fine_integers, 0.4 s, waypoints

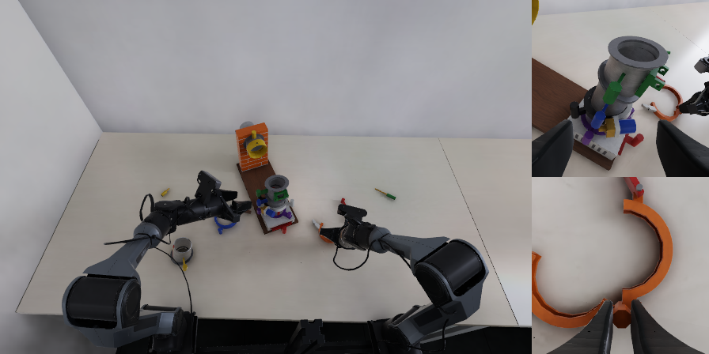R 267 -194 30, 33 -8 -94, -26 -97 -1, 12. L 307 126 198, 49 -73 -47, -67 -66 34, 60. Camera -117 41 929, 57 2 -82, 3 -100 0
26707,-19448,2973,30289,-4004,5394,1242,30678,12628,19834,21494,-6520,10455,6001

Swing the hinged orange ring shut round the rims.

27674,-19284,5769,30268,-3255,5264,0,30679,12623,19842,21495,-6527,10450,6000
